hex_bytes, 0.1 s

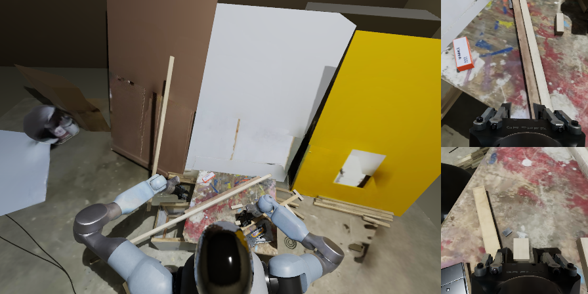R 121 1234 404, -49 87 -9, -19 0 98, 42. L -213 1117 545, 47 87 16, 31 0 -95, 36. Camera 1250, 0 75 67, 100 0 0

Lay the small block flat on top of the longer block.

800800800800800800FFF800800800800800800A4E
